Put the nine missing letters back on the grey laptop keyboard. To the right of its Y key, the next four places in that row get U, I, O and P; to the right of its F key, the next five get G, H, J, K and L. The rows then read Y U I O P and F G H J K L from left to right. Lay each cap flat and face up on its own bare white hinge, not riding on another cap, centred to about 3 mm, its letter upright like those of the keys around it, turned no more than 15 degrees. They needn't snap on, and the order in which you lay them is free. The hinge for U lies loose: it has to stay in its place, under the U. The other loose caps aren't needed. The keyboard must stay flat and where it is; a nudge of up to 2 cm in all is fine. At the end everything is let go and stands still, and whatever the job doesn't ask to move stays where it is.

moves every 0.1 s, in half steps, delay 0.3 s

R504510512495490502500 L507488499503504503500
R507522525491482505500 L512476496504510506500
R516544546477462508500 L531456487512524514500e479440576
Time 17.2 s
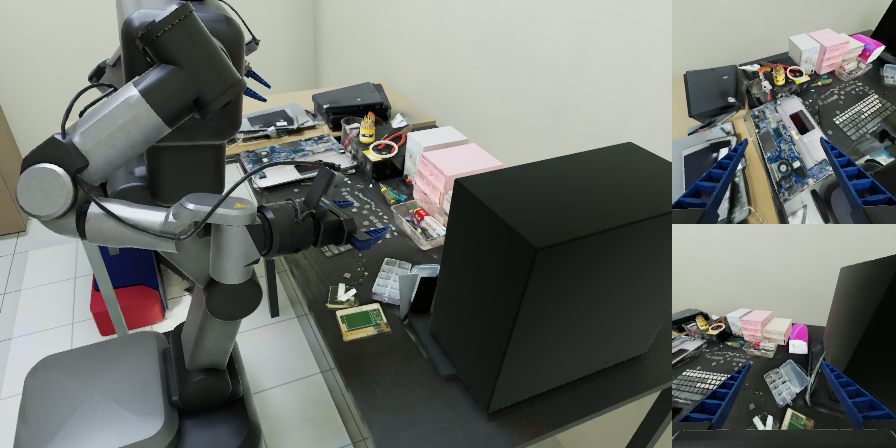C536 R519634437577525559561499421101e403600402 L453637606581558501499503400102e364611556

R523562559468444510500 L546440478518534520500e485410609
R525558560462440512500 L557456463518540529500
R523550553462442514500e675468404 L565474460517538531500
R517538546462446514500e676458431 L572492452520540530500e558396622
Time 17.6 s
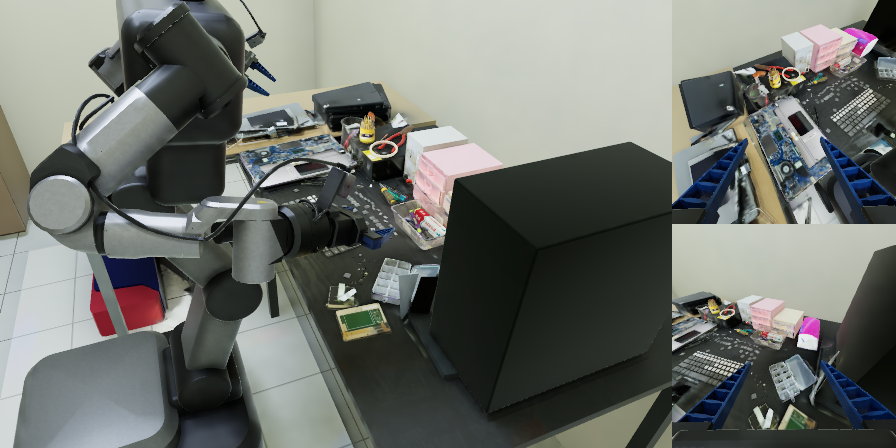C536 R521643445558539571579494439101e417599389 L459628604575566494484509402102e364602568

R515532541459452515500 L573506446520542530500e576378614
R514522534457458515500 L557532431516546535500
R513512525454460511500 L550546423513548536500
R508502516451464508500 L533564427507542529500
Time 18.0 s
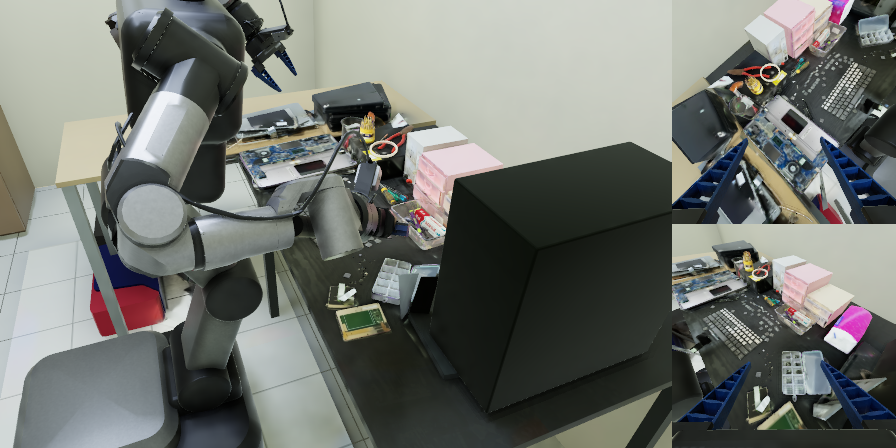C536 R524652455524565572596493474101e450593375 L473626594555582485455514412102e375583591

R507494509471480501500 L512548462504524517500
R505490509473480502500 L505564457501524518500
R492494499465480507500 L511568453502528516500
R503480503468482499500 L513566447501526513500
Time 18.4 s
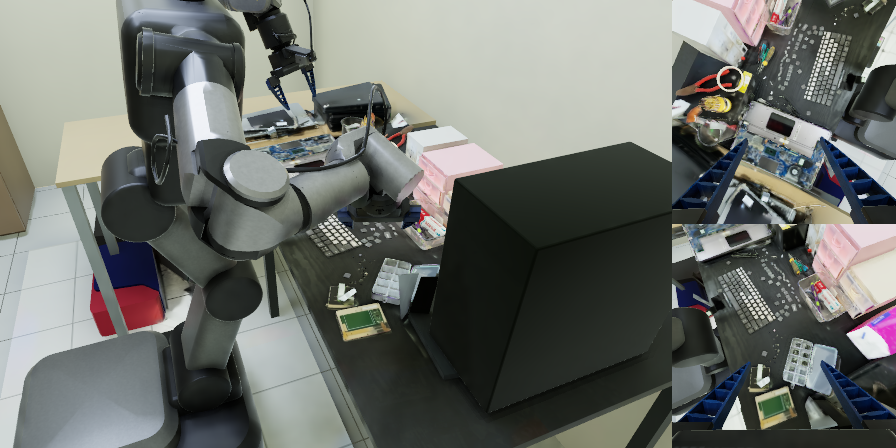C536 R526654458505585553600496498101e477585376 L479637581532592477430507428102e395568604

R503484503481488499500 L513536469500514506500
R502490505492494499500 L507516483499508502500
Re513478501 L505504498e509488504
Re507480499 Le506484502
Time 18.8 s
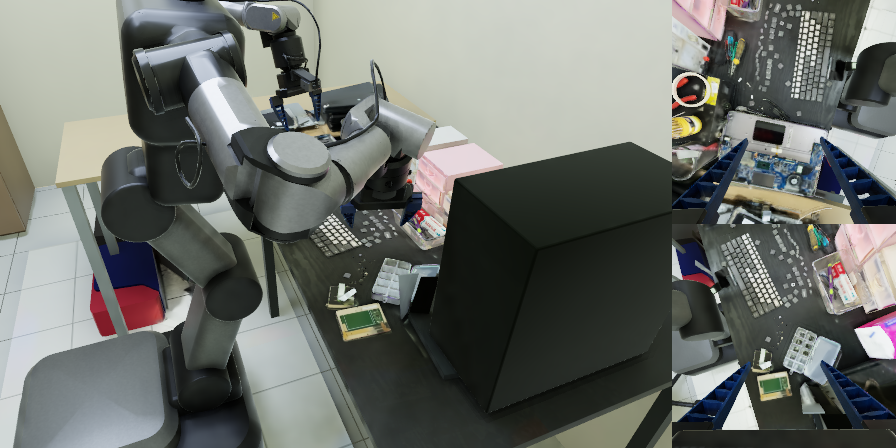C536 R524652457497594534600500509101e488582381 L481649572519595474420500440102e405575605

hold
hold
hold
hold
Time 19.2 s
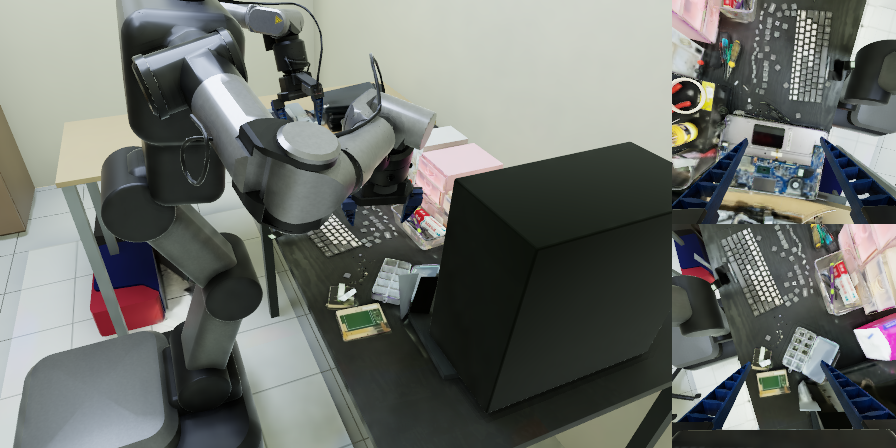C536 R525652458497595532600500510101e491580382 L481650572519595474419500442102e407576606

hold
R495512502497490497460
R491524507494480493460
R476554516488458488460
R467578523482438482460e526536537
R455592529480430485467e530542547
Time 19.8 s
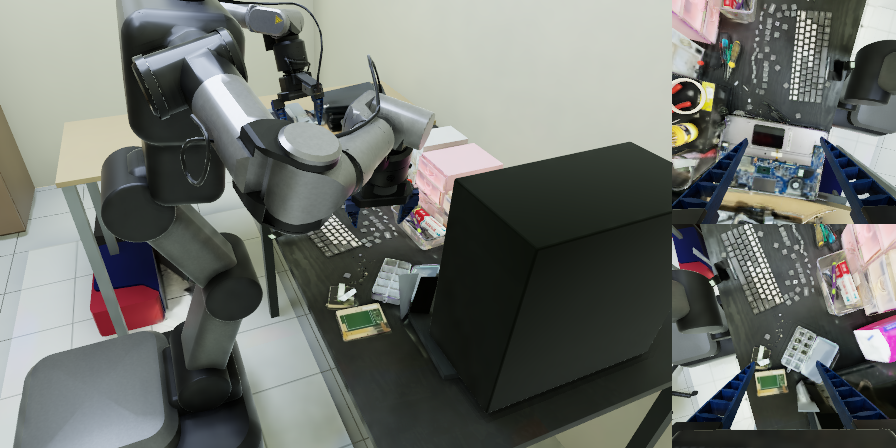C536 R524654458497595530599498516069e492582384 L481650572519595474419500442102e407576606

R458594528479428487482
R459596526479430489495
R459596526479432493500
R467582521482444497500e525532560
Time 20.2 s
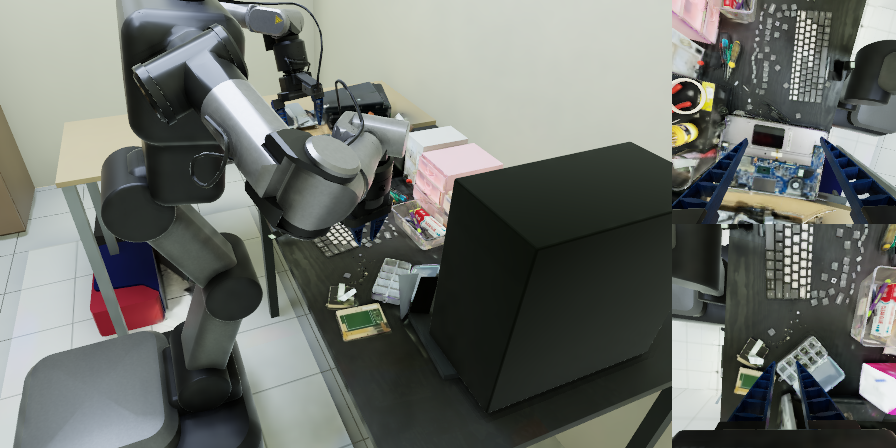C536 R518672462499599514578492562025e496591392 L481650572519595474419500442102e407576606

R476568516486458498500e523518553
R491540507492476499500
R494522504497492501500
R501508498
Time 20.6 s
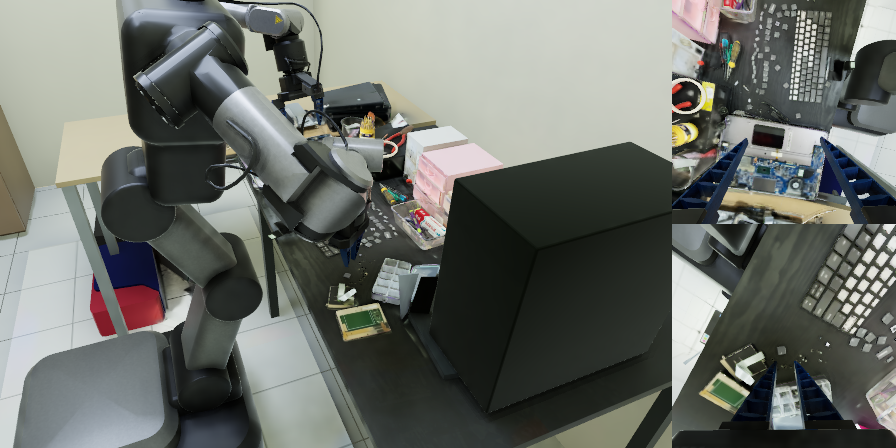C536 R511689466500600501546499589024e499599403 L481650572519595474419500442102e407576606

Re507492503
Re507492503
hold
hold
